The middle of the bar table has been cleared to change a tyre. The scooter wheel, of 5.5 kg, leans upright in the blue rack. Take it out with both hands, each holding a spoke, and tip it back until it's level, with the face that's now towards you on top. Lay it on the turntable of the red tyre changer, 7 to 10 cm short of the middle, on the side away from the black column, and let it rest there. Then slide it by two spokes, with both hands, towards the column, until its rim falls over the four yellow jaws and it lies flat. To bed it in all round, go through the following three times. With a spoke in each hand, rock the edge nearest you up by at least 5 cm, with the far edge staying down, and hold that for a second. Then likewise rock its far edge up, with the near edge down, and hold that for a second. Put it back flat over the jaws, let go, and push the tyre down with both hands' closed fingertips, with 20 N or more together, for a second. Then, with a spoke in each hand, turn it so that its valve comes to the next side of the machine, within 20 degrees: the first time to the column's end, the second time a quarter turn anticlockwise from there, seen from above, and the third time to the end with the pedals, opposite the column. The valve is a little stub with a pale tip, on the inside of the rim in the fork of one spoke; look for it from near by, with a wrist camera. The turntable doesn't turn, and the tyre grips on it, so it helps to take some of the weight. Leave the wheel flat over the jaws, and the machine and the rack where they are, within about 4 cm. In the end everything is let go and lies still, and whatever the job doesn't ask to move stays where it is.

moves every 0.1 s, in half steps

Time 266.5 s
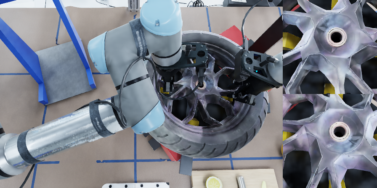C570 R579644301479598505522500597030 L530644309521598498490500401029

R498518500 L498520500
R498516498 L498520500
R498514498 L498516500
R498512498 L498516500
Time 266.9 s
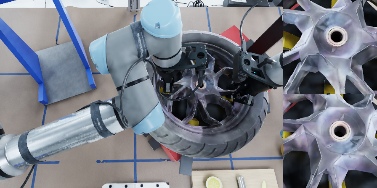C570 R579646301479598505522500597030 L530646309521598498490500401029

R500512500 L498514500
R500512500 L498514500
R500512500 L498514500
R500512500 L498514500
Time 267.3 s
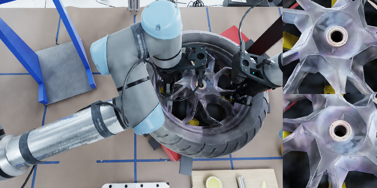C570 R579647301479598505522500597030 L530647309521598498490500401029

R500512500 L498514500
R500512500 L498514500
R500512498 L498514500
R498512498 L498514500
